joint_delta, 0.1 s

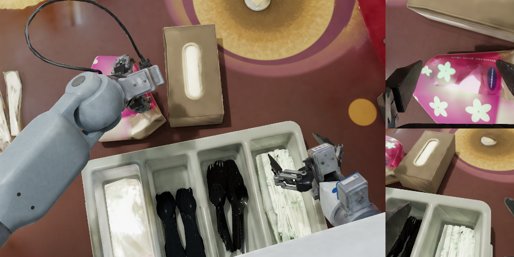R joints -114 73 28 122 11 -14 2, 289 -205 221, 79 13 -60, 15 -99 -1, 101. L joints 25 -58 39 -81 4 36 29, 534 48 146, 41 -29 -87, -91 -14 -38, 81. Camera 109 51 1209, 26 -7 -96, -27 -96 0

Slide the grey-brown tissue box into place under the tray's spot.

L443442572582565446529499
